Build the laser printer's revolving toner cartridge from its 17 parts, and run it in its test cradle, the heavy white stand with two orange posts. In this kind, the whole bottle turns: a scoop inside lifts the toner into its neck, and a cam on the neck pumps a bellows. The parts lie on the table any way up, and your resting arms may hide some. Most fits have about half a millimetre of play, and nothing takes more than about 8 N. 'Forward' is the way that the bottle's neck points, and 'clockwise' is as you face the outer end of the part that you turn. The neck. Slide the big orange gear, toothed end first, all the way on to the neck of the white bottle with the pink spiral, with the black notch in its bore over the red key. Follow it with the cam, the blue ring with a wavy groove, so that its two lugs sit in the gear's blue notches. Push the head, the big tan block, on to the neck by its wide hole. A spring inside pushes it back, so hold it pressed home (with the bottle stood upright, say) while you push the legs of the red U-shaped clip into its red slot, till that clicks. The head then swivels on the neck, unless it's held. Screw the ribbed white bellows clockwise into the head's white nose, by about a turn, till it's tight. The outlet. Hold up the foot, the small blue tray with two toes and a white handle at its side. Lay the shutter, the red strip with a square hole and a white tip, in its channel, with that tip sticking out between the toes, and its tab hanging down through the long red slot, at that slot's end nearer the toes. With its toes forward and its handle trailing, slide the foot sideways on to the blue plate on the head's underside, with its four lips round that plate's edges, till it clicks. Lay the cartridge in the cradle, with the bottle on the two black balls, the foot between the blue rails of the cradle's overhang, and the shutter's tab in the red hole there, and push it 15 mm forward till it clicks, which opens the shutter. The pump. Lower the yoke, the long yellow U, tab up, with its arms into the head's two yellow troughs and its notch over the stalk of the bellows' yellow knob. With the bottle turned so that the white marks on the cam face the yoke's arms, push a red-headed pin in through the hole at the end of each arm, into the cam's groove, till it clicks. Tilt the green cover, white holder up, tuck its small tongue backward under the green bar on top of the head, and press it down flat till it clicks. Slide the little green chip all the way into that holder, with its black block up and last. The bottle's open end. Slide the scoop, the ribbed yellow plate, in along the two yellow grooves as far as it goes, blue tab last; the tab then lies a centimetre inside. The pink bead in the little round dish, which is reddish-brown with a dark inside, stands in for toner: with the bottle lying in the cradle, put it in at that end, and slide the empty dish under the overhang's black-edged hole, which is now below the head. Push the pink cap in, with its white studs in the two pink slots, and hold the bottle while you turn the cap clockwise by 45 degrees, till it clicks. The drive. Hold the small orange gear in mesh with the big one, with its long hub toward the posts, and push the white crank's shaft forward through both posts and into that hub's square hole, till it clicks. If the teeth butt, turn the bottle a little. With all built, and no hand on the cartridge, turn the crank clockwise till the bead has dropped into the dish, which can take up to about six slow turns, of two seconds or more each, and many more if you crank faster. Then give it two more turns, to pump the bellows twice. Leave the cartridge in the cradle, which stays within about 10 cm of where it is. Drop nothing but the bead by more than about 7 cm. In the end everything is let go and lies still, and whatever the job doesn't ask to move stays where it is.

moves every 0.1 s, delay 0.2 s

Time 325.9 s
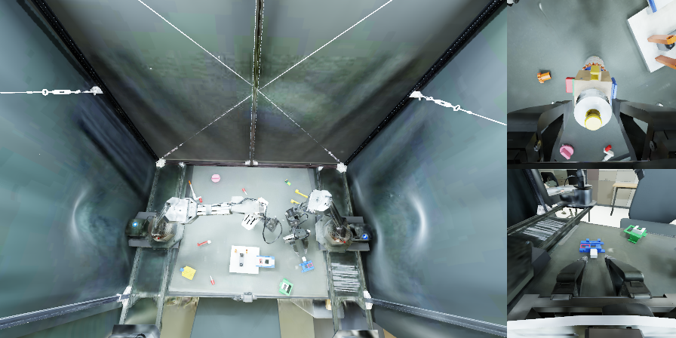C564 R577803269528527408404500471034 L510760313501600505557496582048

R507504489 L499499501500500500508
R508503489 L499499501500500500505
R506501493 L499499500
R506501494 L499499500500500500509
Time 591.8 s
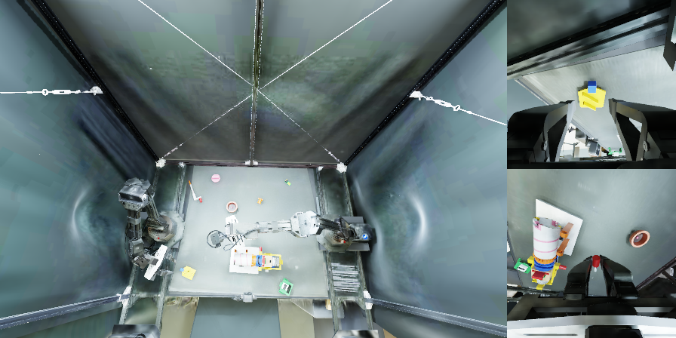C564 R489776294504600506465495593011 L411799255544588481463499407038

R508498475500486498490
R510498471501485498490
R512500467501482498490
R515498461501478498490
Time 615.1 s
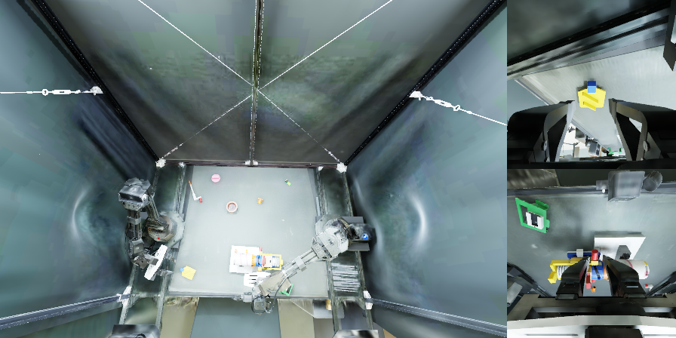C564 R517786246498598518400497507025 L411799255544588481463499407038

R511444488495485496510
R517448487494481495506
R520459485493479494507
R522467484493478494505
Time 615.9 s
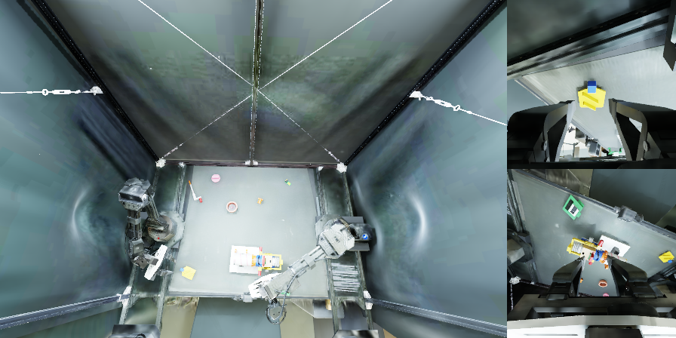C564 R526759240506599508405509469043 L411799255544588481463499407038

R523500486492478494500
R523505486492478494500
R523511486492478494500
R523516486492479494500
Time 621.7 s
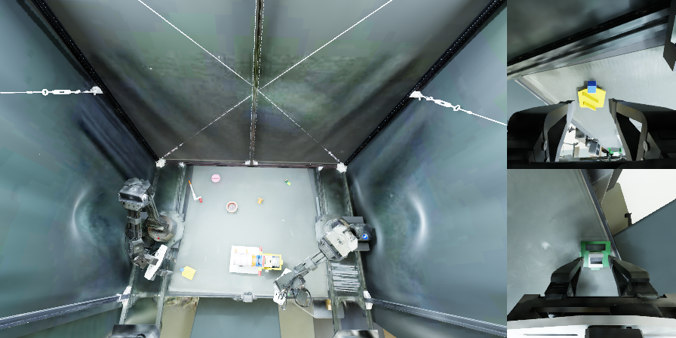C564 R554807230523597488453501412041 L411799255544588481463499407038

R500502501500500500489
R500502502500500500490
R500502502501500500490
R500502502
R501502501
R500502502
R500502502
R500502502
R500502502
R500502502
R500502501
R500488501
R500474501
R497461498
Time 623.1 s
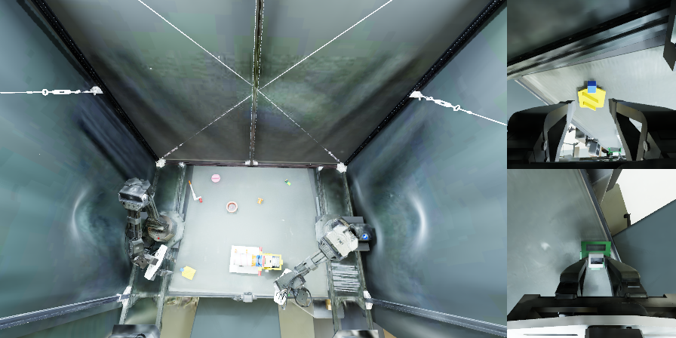C564 R554807230523597488453500412027 L411799255544588481463499407038

R491451493
R487443491497499502490
R485439491497499501490
R484436496497498501490
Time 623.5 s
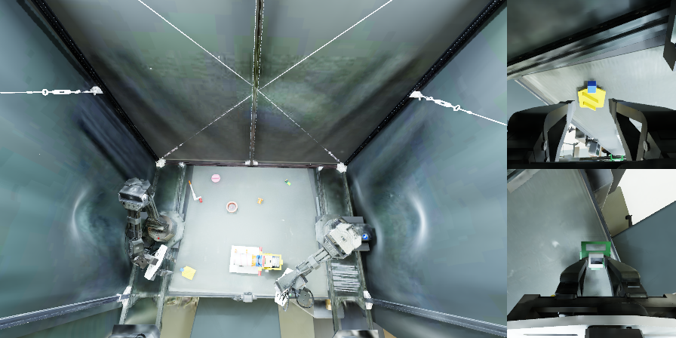C564 R555797231525596490454503411027 L411799255544588481463499407038

R483435501498498501490
R482436509498496500490
R481436516499494500490
R480441526499492499490
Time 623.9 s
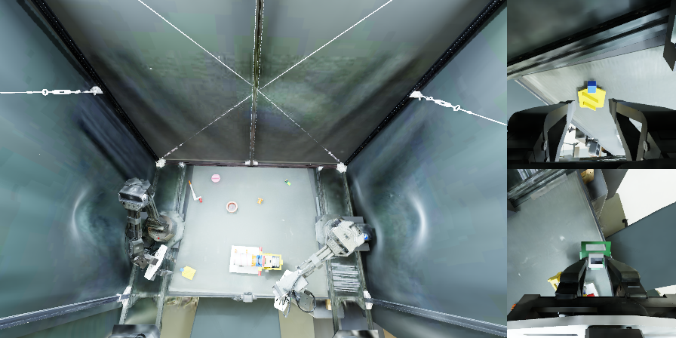C564 R552778230528596491458503409027 L411799255544588481463499407038

R479445533499490498490
R479460538498489497490
R479473540498489495490
R482483535499491496490
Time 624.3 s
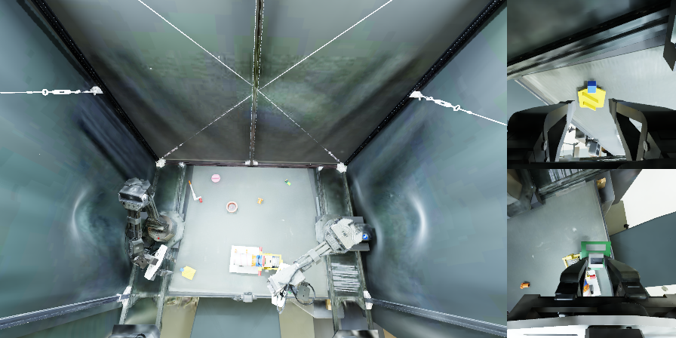C564 R547761238533594494470504405027 L411799255544588481463499407038

R484496534498492495490
R484506534497490495490
R485509531497492495490
R488514525498495497490
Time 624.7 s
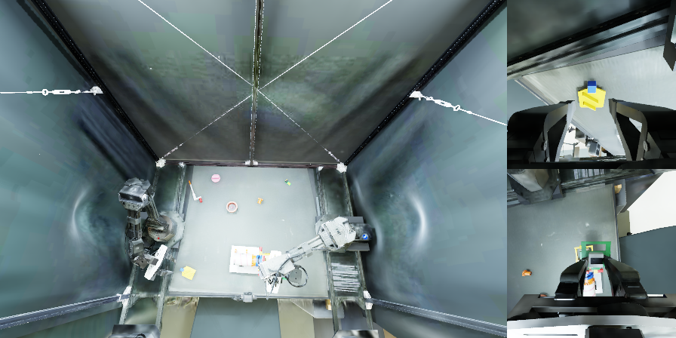C564 R543758251541591498485504401027 L411799255544588481463499407038

R492518518498497498490
R496520513
R497518512499499499490
R497511510
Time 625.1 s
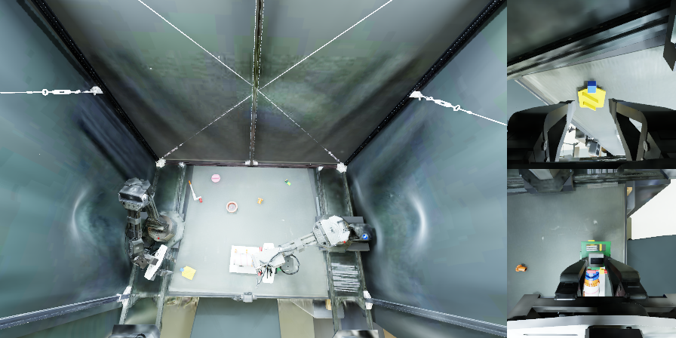C564 R540765258545589499493502400027 L411799255544588481463499407038

R498508508
R499508506
R499508505
R498506505
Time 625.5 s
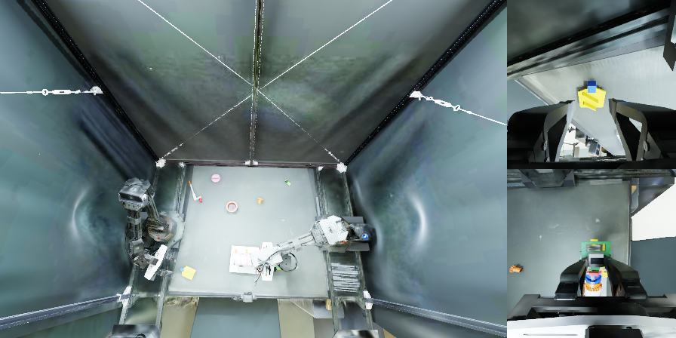C564 R539770260546589499494501400027 L411799255544588481463499407038

R498507505
R498506505
R499506505
R498503506
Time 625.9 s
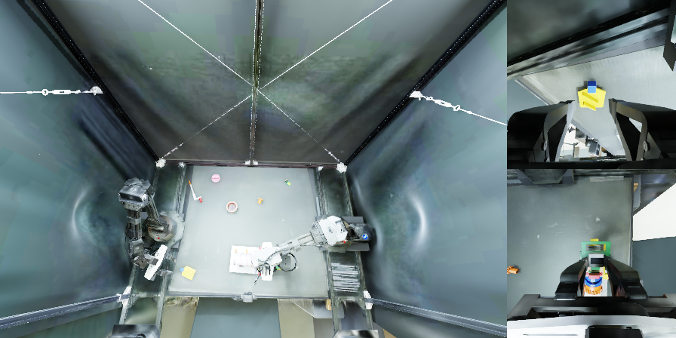C564 R540773260546589499494501400027 L411799255544588481463499407038

R498500506
R498498505
R498498505
R498498504
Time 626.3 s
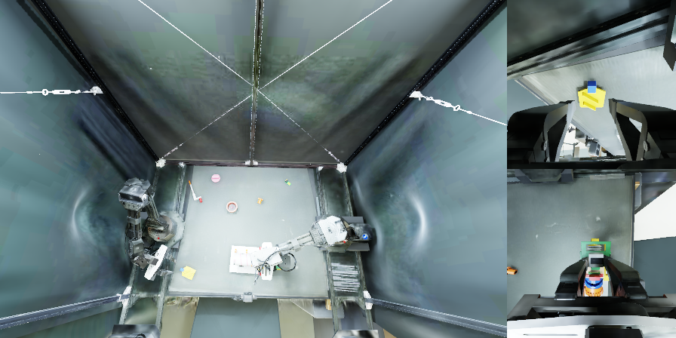C564 R540775260546589499494501400027 L411799255544588481463499407038

R498498504
R498497504
R498497504
R498497504
R498497504
R498497504
R498497504
R498497504
R498497504
R498496504
R499497503
R499497503
R499497503
R499497503
R499497503
R499497503
R499497502
R499497501
R500497501
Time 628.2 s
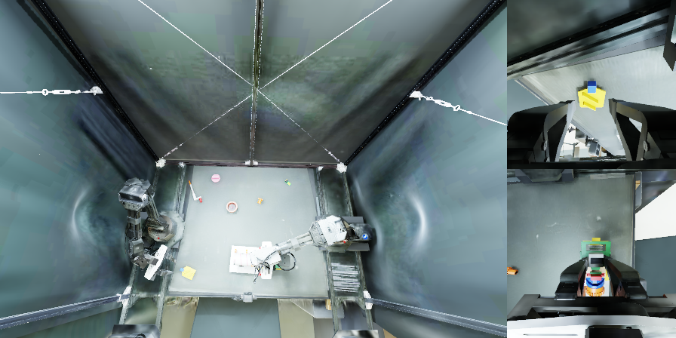C564 R539775261546589498493502400027 L411799255544588481463499407038

R500497500
R500497500
R499499499501500500490
R498501499
R497503498502500501490
R495505497
R496503496
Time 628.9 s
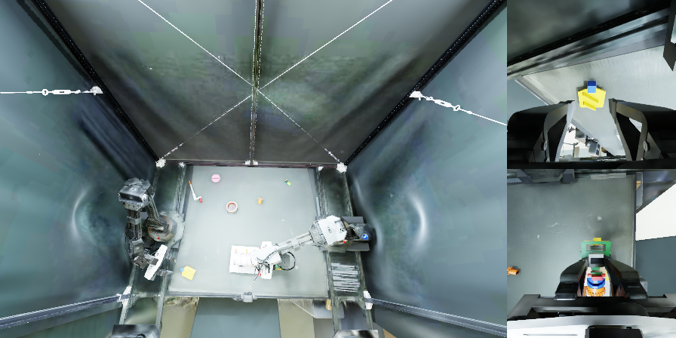C564 R539776261547588499494502400027 L411799255544588481463499407038

R497501495
R497500495
R497499495
R497499495
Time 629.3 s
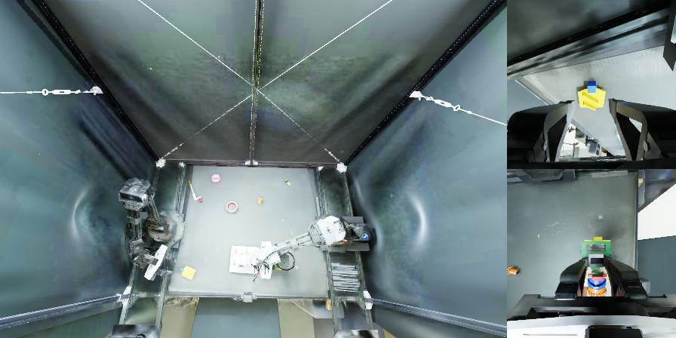C564 R539777262547588500493503400027 L411799255544588481463499407038

R497499495
R498499496
R499500498
hold
hold
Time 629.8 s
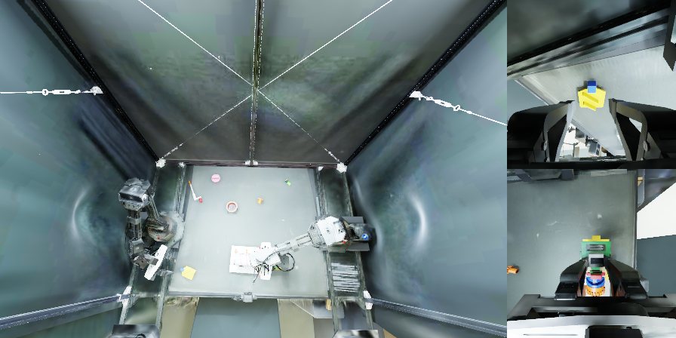C564 R538777261546589500493503400027 L411799255544588481463499407038

hold
R500501499500501501490
R499502499
R500503499
R501504500
R501506500
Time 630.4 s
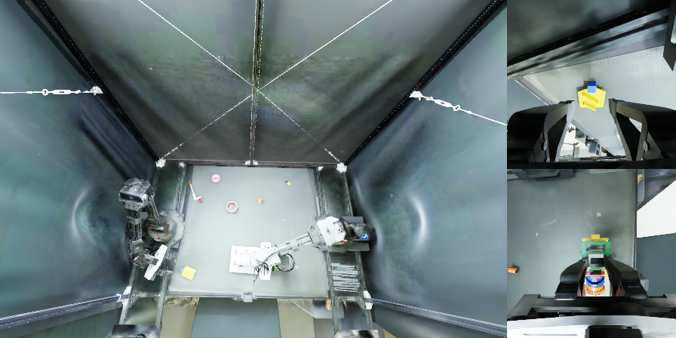C564 R538777260545589500493503400027 L411799255544588481463499407038

R501508501
R501509501
R502509501
R503510501
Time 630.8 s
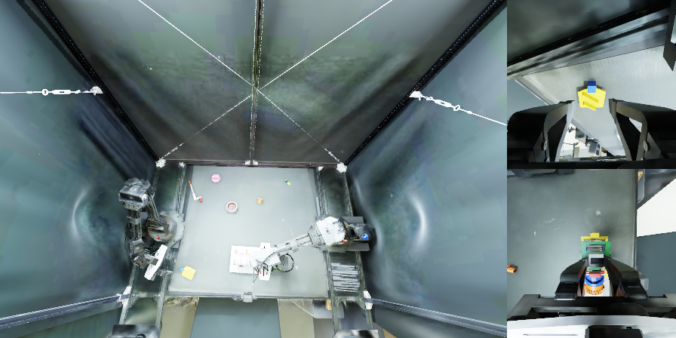C564 R537778260544590499492503400027 L411799255544588481463499407038

R503509501
R503507501
R503505501
R503504501
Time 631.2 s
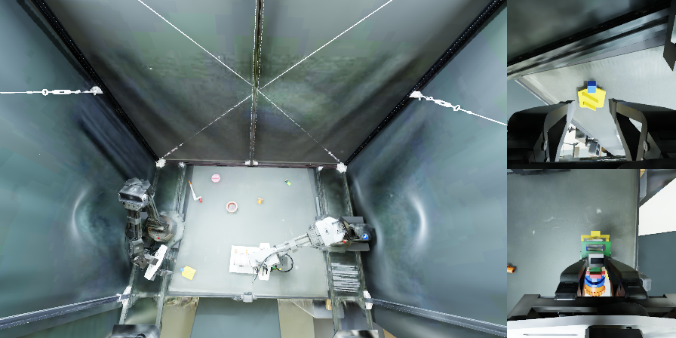C564 R536780260543590500492503400027 L411799255544588481463499407038

R503504501
R503504501
R503504501
R503504501
R503503501
R503502501
hold
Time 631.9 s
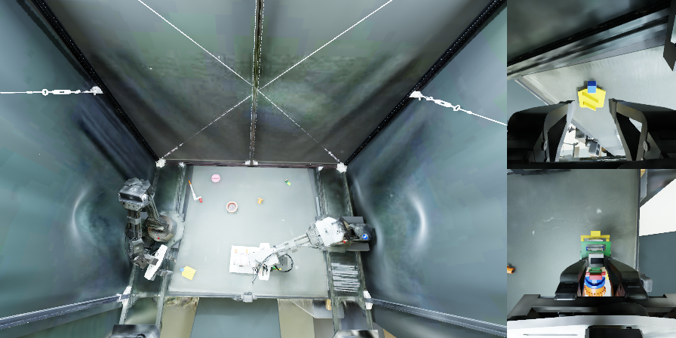C564 R537781260544590500492504400027 L411799255544588481463499407038

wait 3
R499500501
R498501501499499500490
R496500501
R495500501499500501490
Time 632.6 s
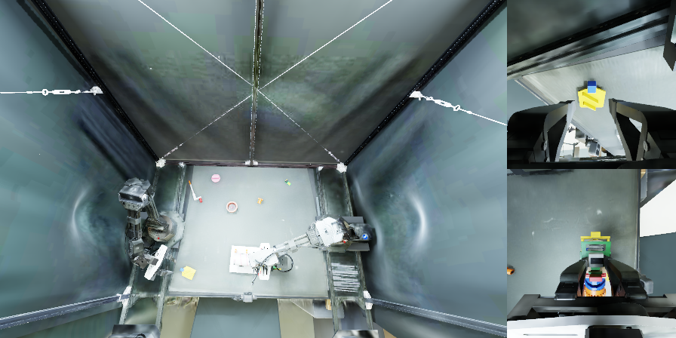C564 R537781260545589500493504400027 L411799255544588481463499407038

R494501500
R493501501
R492500501500501503490
R500500500500500500490
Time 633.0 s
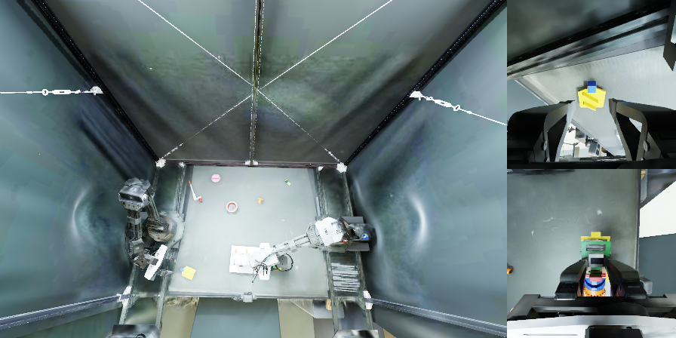C564 R537781260545589500494503400027 L411799255544588481463499407038

R500500500
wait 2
R497500501
R496500502499501501490
R495500501
R494499501
R493500501
R492500501
R491500501
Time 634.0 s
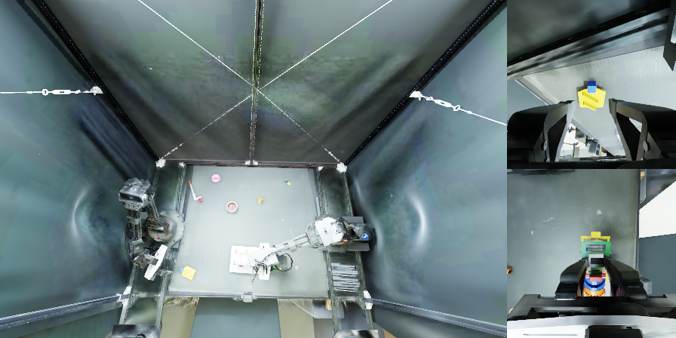C564 R537781260546589499494502400027 L411799255544588481463499407038

R491500502500501503490
R492500502
R493500501
R500500500500500500490
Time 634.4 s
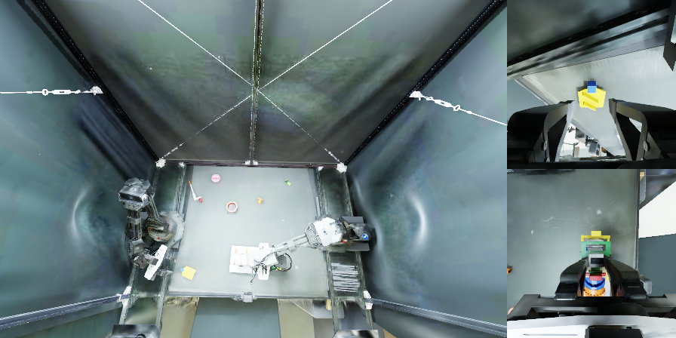C564 R536781260546589499494502400027 L411799255544588481463499407038

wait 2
R499500502
R498499502501501501490
R497499501501502502490
R496499501
R495499502
R494499501
R493499501
R493499501
R494499501
R494499501501501503490
R494499501501501503490
R494499501
R495499501
R495499501
R495499501
R495499501
R495499501
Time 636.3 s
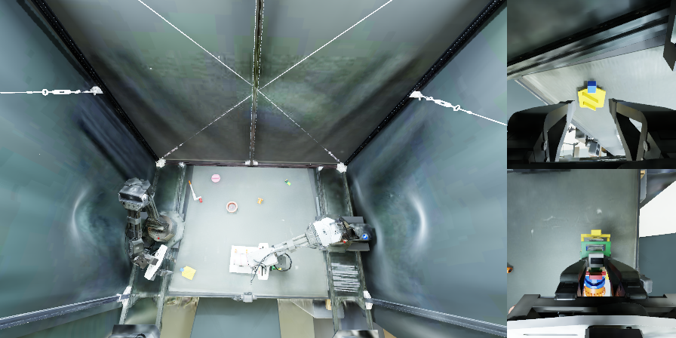C564 R536781260545589499494503400027 L411799255544588481463499407038

R494498501
R493497501
R493497501
R492496501
R493497500
R494497500
R495497500
R495497500
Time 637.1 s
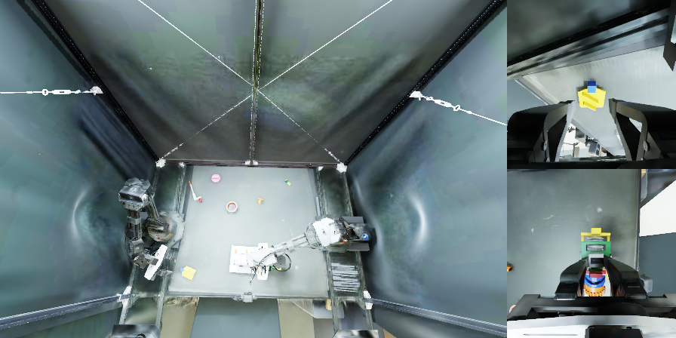C564 R535781260545589500494503400027 L411799255544588481463499407038

R495497500
R495497500
R496497500
R497497501
R497497501
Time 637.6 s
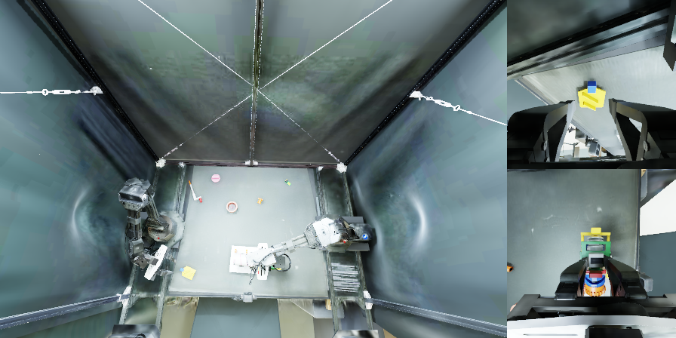C564 R535781260545589500493503400027 L411799255544588481463499407038

R497497500
R497498500500501504490
R498499500500501507490
R499499500500500510490
R499500501500500511490
R498500501500500511490
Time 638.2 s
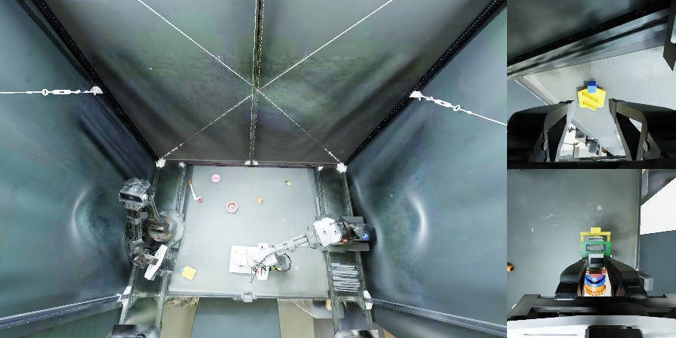C564 R535782260542591500493503400027 L411799255544588481463499407038

R499501500500500511490
R499501501500500511490
R499501501501500511490
R499500501501501508490
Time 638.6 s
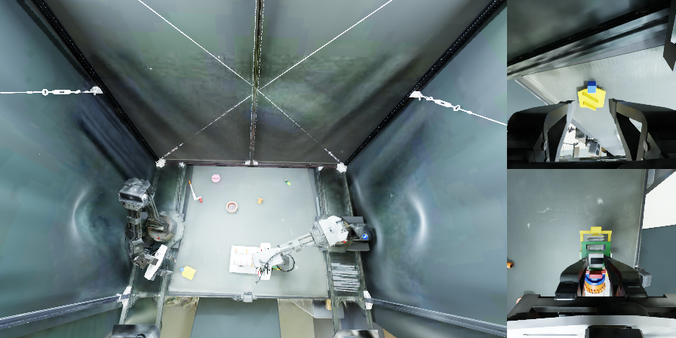C564 R535783260532595500493503400027 L411799255544588481463499407038

R499500501500501505490
hold
hold
hold
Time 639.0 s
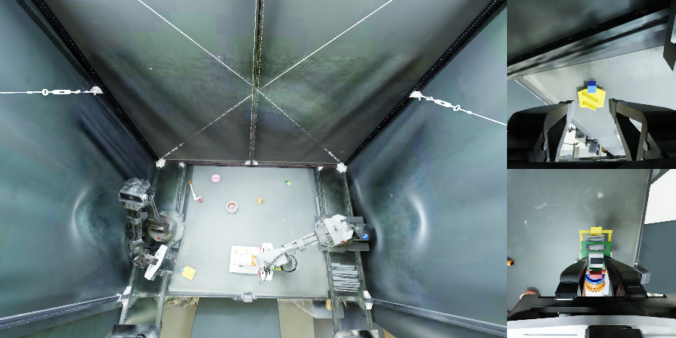C564 R535783260526597500492503400027 L411799255544588481463499407038

hold
R500500500
R502501500
R502502501
R502503502
R502502501
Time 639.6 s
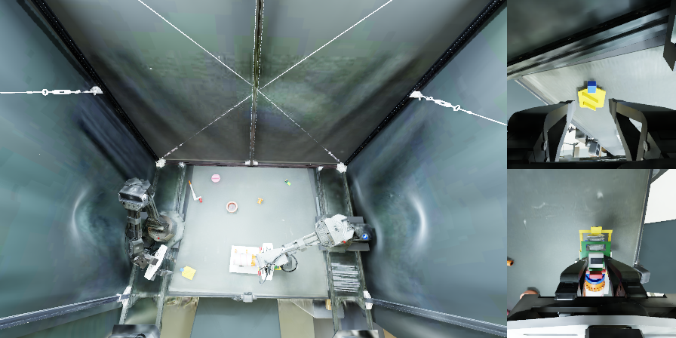C564 R535783260525597500492502400027 L411799255544588481463499407038

R502503501
R502503501
R502502501
R502502501
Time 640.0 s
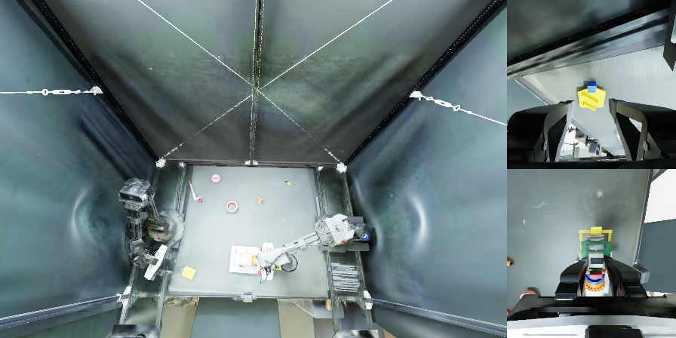C564 R535783260524597500492502400027 L411799255544588481463499407038

R502502501
R502502501
R502502501
R501502501
R502502501
R502505501
R503508501
R503509501
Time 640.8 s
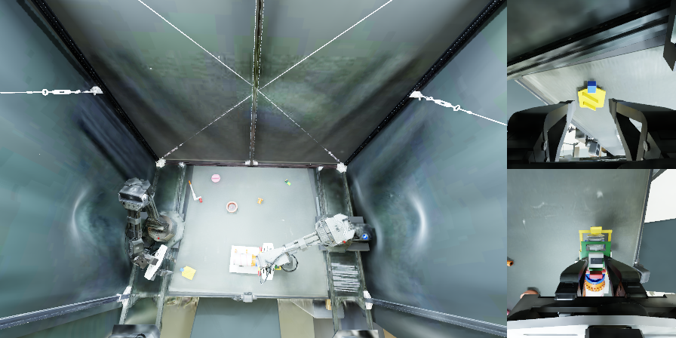C564 R535783260524597500492502400027 L411799255544588481463499407038

R503508501
R503508501
R503508500
R503509501
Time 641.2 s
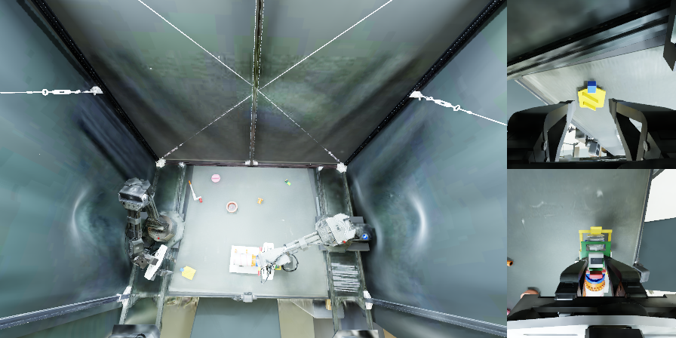C564 R535784260522597499491501400027 L411799255544588481463499407038

R503508500
R503508500
R503508501
R503508501
R504510501
R505513501
R505513500
R504512500
R504511500501500497490
R504511500501500497490
R504511500501500497490
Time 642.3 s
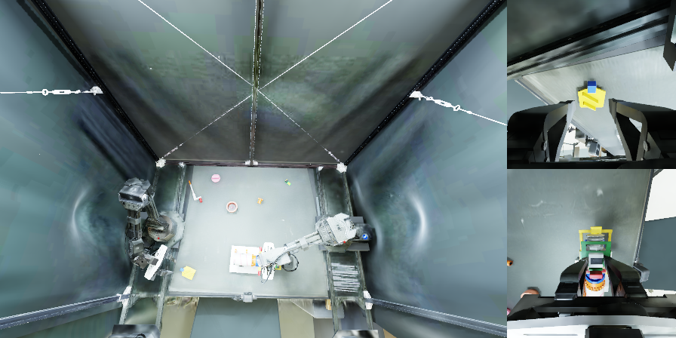C564 R535784260521598499491501400027 L411799255544588481463499407038

R504511500501500497490
R504511500501500497490
R504511500501500497490
R503508501502500497490
R501504501501500497490
R500501501
R498499501
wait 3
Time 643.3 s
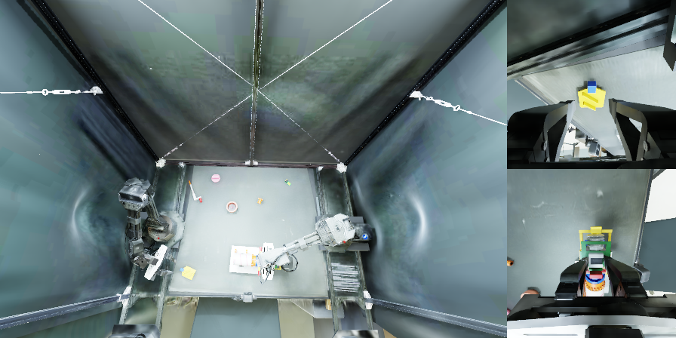C564 R535784260523597500492502400027 L411799255544588481463499407038

hold
hold
hold
hold
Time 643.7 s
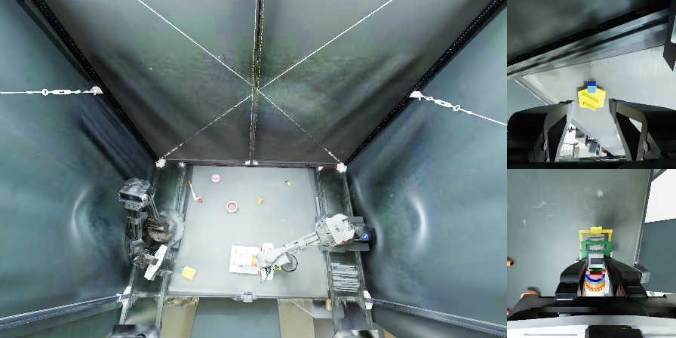C564 R535783260524597500492502400027 L411799255544588481463499407038

R500499501500500498490
R500498501500500496490
R500497501500500494490
R499496501500500494490
R499497501500500496490
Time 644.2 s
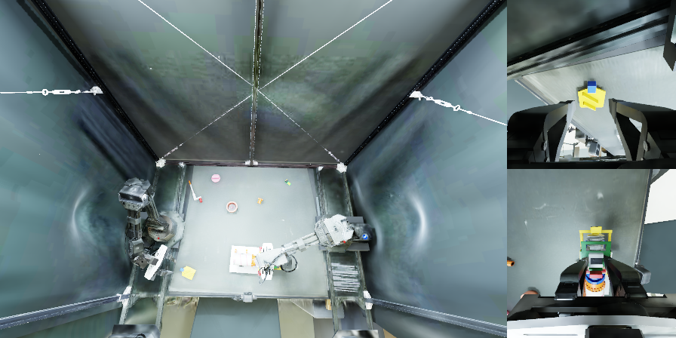C564 R535783260527596500492503400027 L411799255544588481463499407038

R500497501
R500497501
R500498501
R500498501
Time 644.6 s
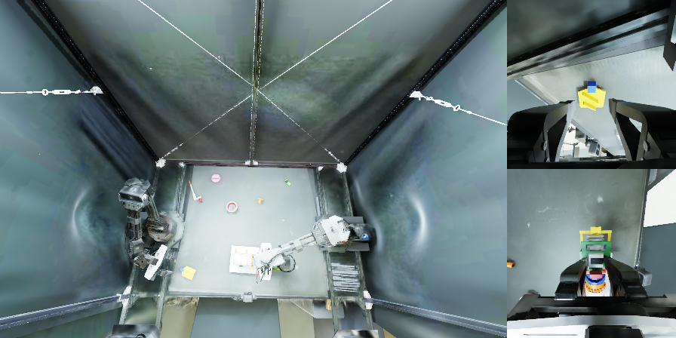C564 R535783260531595501492504400027 L411799255544588481463499407038

R500498501
R500498501
R500498501
R500498501
R500498501
R499498501
R499498501
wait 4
R500500501500500503490
R500502500500500505490
R501503500500500507490
R501504500500499508490
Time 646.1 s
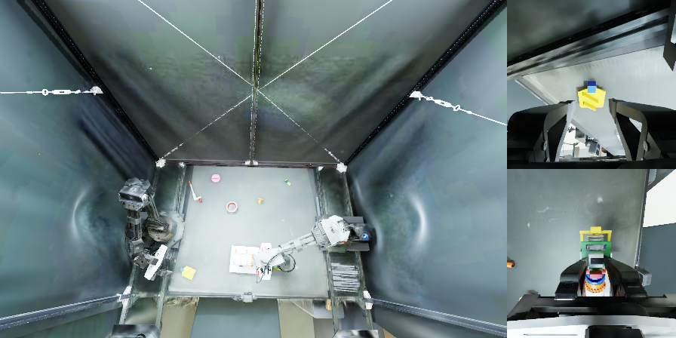C564 R535783261531595500492503400027 L411799255544588481463499407038

R501505501501499508490
R501506501501500508490
R501505500501500506490
R501505500501500504490
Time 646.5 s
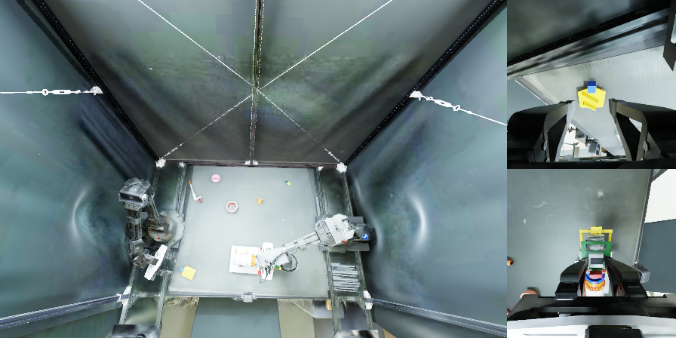C564 R535783261523597500492502400027 L411799255544588481463499407038

R502504500
R502504501
R502504501
R503504500
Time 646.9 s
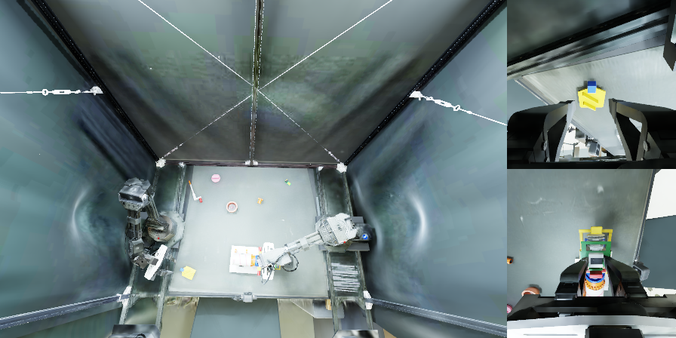C564 R534784261519598500492501400027 L411799255544588481463499407038

R503504500
R503504500
R503504500
R502504500
R502504501
R502504501
R502504501
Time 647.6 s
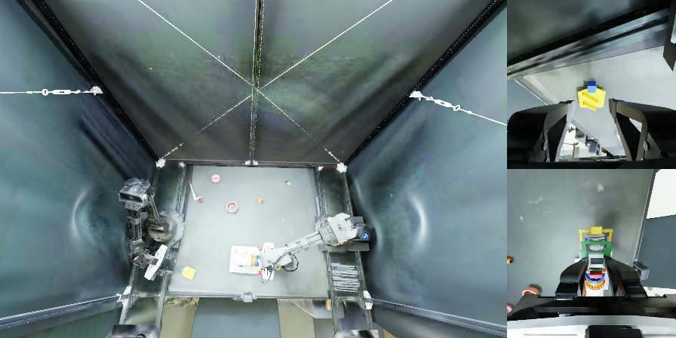C564 R534784261518598500492501400027 L411799255544588481463499407038

R502504501
R502504501
R502504501
R502503501
R503507501
R503510501
R503510501
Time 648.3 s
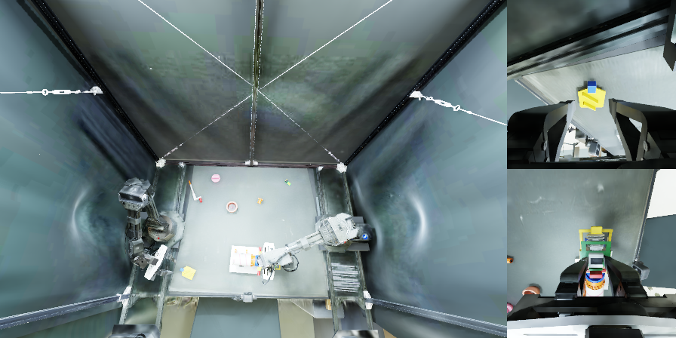C564 R534784261517598500492501400027 L411799255544588481463499407038

R503512500
R503515500
R503514501
R503516500
